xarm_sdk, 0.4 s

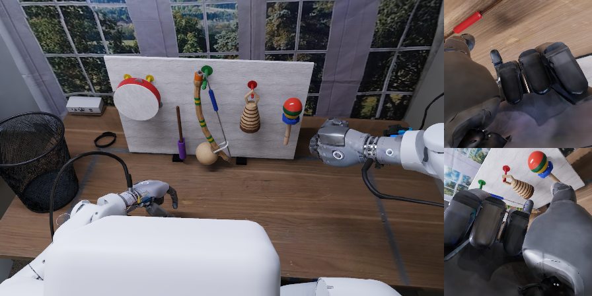R 466 -298 381, 94 -9 -32, -8 -100 5, 36, tips -47 -145 227, -43 -190 227, -17 -149 123, 4 -150 118, 19 -160 112. L 435 106 100, -3 -28 -96, 100 5 -4, 27, tips -68 142 223, -69 180 224, -34 144 125, -13 145 122, 3 152 114. Camera -144 -37 954, 71 0 -71, 0 -100 0
right.set_servo_cartesian([466.0, -297.5, 381.1, 170.9, -71.2, 4.0])
right.set_gripper_position(323)
right.move_thumb(-47.1, -145.4, 227.3)
right.move_index(-42.6, -189.5, 227.0)
right.move_middle(-16.7, -148.7, 122.8)
right.move_ring(3.8, -149.8, 117.8)
right.move_little(18.9, -159.9, 111.7)
left.set_servo_cartesian([435.2, 106.3, 99.7, -177.4, 16.2, 93.3])
left.set_gripper_position(243)
left.move_thumb(-68.4, 141.7, 223.2)
left.move_index(-68.5, 179.6, 224.0)
left.move_middle(-34.5, 144.2, 124.5)
left.move_ring(-12.6, 144.6, 121.8)
left.move_little(3.4, 152.5, 113.6)

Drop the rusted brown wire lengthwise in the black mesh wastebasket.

right.set_servo_cartesian([465.9, -297.5, 381.0, 170.8, -71.2, 4.2])
right.set_gripper_position(344)
right.move_thumb(-47.1, -145.6, 227.3)
right.move_index(-42.5, -189.1, 226.9)
left.set_servo_cartesian([442.4, 48.2, 47.3, -176.0, 15.5, 86.4])
left.set_gripper_position(239)
left.move_little(3.3, 152.6, 113.5)
